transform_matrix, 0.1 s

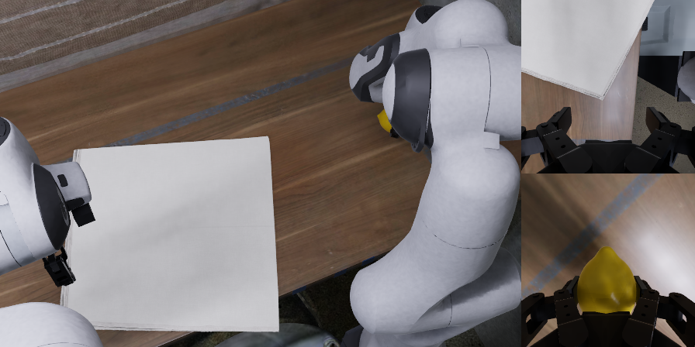R 411 -494 79, 1 0 -100, -72 70 -1, 56. L 319 241 287, -6 0 -100, -100 1 6, 85. Camera -180 127 1252, 45 -22 -87, -44 -90 0
right matrix: -0.695 -0.719 0.013 0.411 -0.719 0.695 0.003 -0.494 -0.011 -0.008 -1.000 0.079; gripper: 0.056
left matrix: -0.009 -0.998 -0.058 0.319 -1.000 0.009 0.001 0.241 0.000 0.058 -0.998 0.287; gripper: 0.085

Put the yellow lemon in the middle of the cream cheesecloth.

right matrix: -0.705 -0.709 -0.002 0.404 -0.709 0.705 -0.003 -0.457 0.003 0.000 -1.000 0.108; gripper: 0.017
